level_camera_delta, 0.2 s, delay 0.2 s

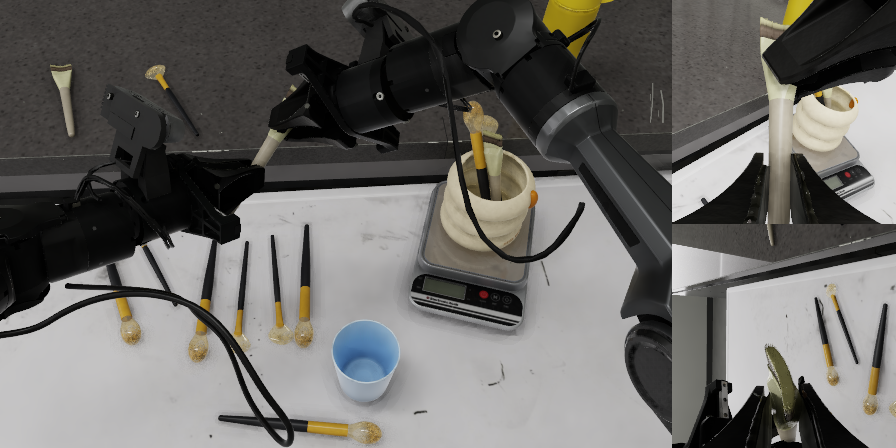R -47 431 434, -80 56 23, 59 80 9, 15. L -87 459 391, 72 34 61, 69 -22 -69, 11. Camera 717, 0 81 59, 100 0 0

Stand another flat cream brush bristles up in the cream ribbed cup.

R500499506501502500485 L498499501500500500489
